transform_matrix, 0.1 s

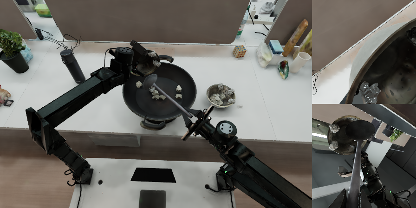R 207 -116 244, 73 68 -5, -62 64 -45, 15. L 443 114 298, 93 -2 -38, -25 -78 -58, 4. Camera -178 -34 855, 56 4 -83, 4 -100 -2
right matrix: 0.271 -0.622 0.735 0.207 -0.361 0.642 0.677 -0.116 -0.892 -0.448 -0.050 0.244; gripper: 0.015
left matrix: 0.282 -0.254 0.925 0.443 -0.630 -0.776 -0.021 0.114 0.724 -0.577 -0.379 0.298; gripper: 0.004

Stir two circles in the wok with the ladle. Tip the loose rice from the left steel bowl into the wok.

right matrix: 0.464 -0.495 0.735 0.202 -0.570 0.468 0.675 -0.120 -0.678 -0.732 -0.065 0.269; gripper: 0.000
left matrix: 0.284 -0.255 0.924 0.441 -0.632 -0.775 -0.020 0.113 0.721 -0.579 -0.381 0.297; gripper: 0.000
